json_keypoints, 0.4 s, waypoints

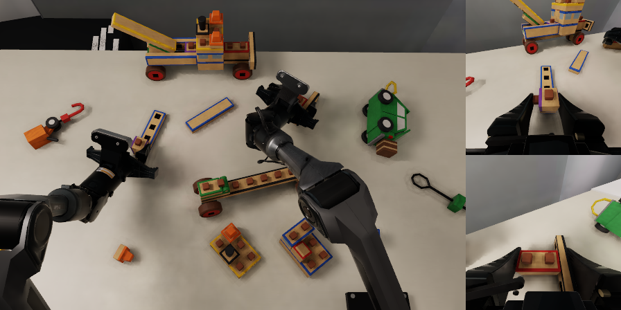R 571 -166 26, 70 -50 -51, -60 -80 -2, 79. L 428 220 33, 81 -28 -52, -33 -95 0, 43. Camera 9 5 865, 43 -1 -90, 0 -100 1
{"right": {"points": [487.1, -106.2, 88.0, 600.2, -126.5, 27.6, 541.2, -206.1, 25.1]}, "left": {"points": [331.4, 253.6, 95.7, 418.1, 190.4, 33.6, 438.5, 249.4, 33.4]}}

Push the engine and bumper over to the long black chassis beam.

{"right": {"points": [475.5, -108.9, 123.7, 578.5, -124.7, 50.2, 532.8, -197.9, 52.5]}, "left": {"points": [330.6, 253.9, 94.6, 415.1, 183.1, 33.6, 440.7, 255.7, 33.4]}}
